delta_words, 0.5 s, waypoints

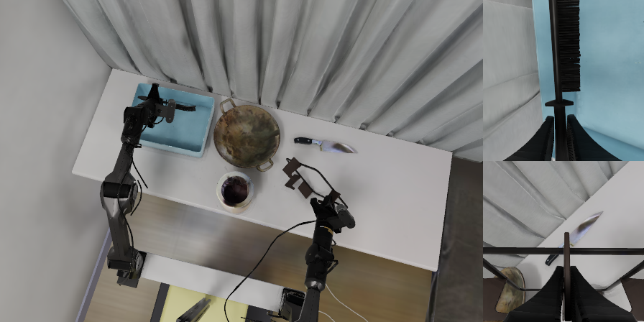R 287 1248 214, 27 46 84, 61 60 -52, 4. L -307 1321 595, 14 80 58, -20 60 -78, 11. Camera 1484, 0 96 27, 100 0 0

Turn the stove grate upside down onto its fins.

R right 2 up 30 away 23 tipaway 7 ccw 5 tipright 22 close 4 L right 0 tipaway 0 close 11
